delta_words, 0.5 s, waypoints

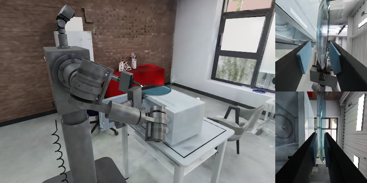R 45 375 963, 58 -1 81, -1 -100 -1, 11. L 4 369 1113, 88 21 -43, 18 -98 -11, 33. Base. Camera 705, 0 34 94, 100 0 0

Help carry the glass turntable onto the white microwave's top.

R right 0 tipaway 0 close 11 L right 4 down 1 near 3 tipaway 0 close 2
